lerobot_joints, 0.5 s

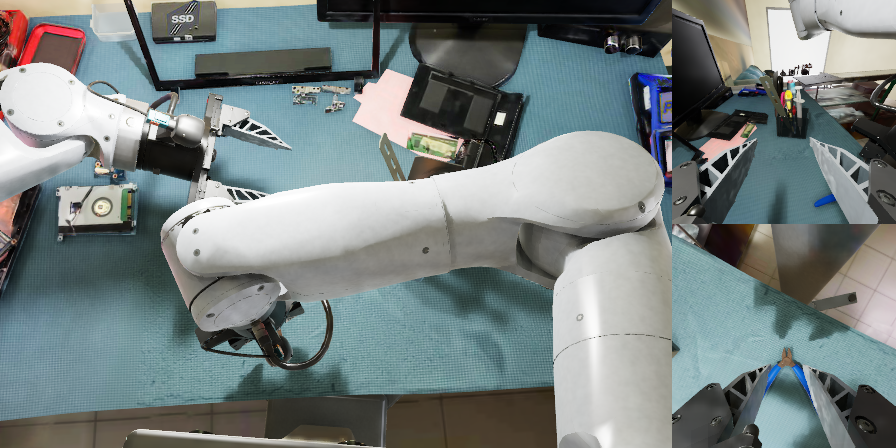R joints -23 -82 -10 -107 -20 -21 87, 180 67 57, -11 -7 -99, -54 84 0, 36. L joints 16 -28 18 -94 -62 -19 -49, 348 64 153, -4 -94 -34, -100 5 0, 62. Camera 103 -21 807, 28 2 -96, 7 -100 0
{"right_j1.pos": -23.2, "right_j2.pos": -82.5, "right_j3.pos": -10.1, "right_j4.pos": -107.0, "right_j5.pos": -19.9, "right_j6.pos": -20.9, "right_j7.pos": 87.1, "right_grip.pos": 46, "left_j1.pos": 15.6, "left_j2.pos": -27.7, "left_j3.pos": 18.5, "left_j4.pos": -94.1, "left_j5.pos": -61.6, "left_j6.pos": -19.4, "left_j7.pos": -48.8, "left_grip.pos": 79}

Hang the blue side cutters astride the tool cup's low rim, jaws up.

{"right_j1.pos": -21.3, "right_j2.pos": -84.2, "right_j3.pos": -17.7, "right_j4.pos": -103.7, "right_j5.pos": -22.8, "right_j6.pos": -20.0, "right_j7.pos": 78.6, "right_grip.pos": 48, "left_j1.pos": 15.6, "left_j2.pos": -27.7, "left_j3.pos": 18.5, "left_j4.pos": -94.1, "left_j5.pos": -61.6, "left_j6.pos": -19.4, "left_j7.pos": -48.8, "left_grip.pos": 80}
